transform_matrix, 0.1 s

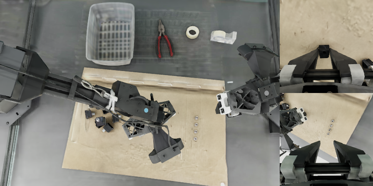R -51 -205 161, -8 43 -90, 19 -88 -44, 28. L -77 -9 16, -1 2 -100, -51 86 2, 23. Camera -168 -18 788, 24 5 -97, 4 -100 -4
right matrix: 0.980 0.185 -0.075 -0.051 0.199 -0.878 0.434 -0.205 0.014 -0.440 -0.898 0.161; gripper: 0.028
left matrix: -0.860 -0.510 -0.007 -0.077 -0.510 0.860 0.020 -0.009 -0.004 0.021 -1.000 0.016; gripper: 0.023

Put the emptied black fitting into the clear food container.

right matrix: 0.980 0.184 -0.076 -0.051 0.199 -0.879 0.433 -0.205 0.013 -0.440 -0.898 0.161
left matrix: -0.860 -0.510 -0.010 -0.077 -0.510 0.860 0.013 -0.009 0.002 0.016 -1.000 0.029; gripper: 0.000
